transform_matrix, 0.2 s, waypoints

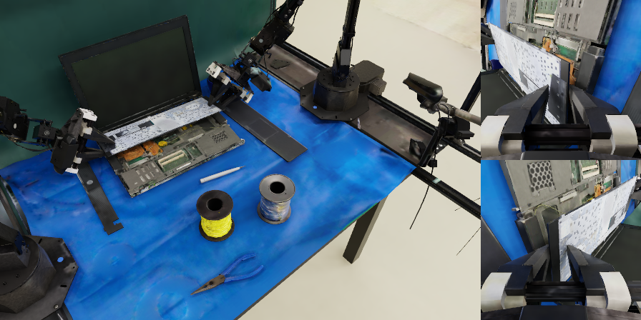R 170 -141 56, 0 78 -62, 25 60 76, 19. L 201 170 59, -22 -77 -60, -14 64 -76, 20. Camera -537 343 747, 52 -43 -73, -63 -77 0
right matrix: -0.967 0.255 0.004 0.170 0.162 0.602 0.782 -0.141 0.197 0.756 -0.624 0.056; gripper: 0.019
left matrix: -0.966 -0.141 -0.216 0.201 0.079 0.636 -0.768 0.170 0.246 -0.759 -0.603 0.059; gripper: 0.020

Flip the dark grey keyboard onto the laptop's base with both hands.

right matrix: -0.966 0.260 -0.003 0.165 0.157 0.595 0.788 -0.137 0.207 0.761 -0.615 0.051; gripper: 0.012
left matrix: -0.963 -0.152 -0.223 0.196 0.080 0.628 -0.774 0.167 0.258 -0.763 -0.593 0.054; gripper: 0.013
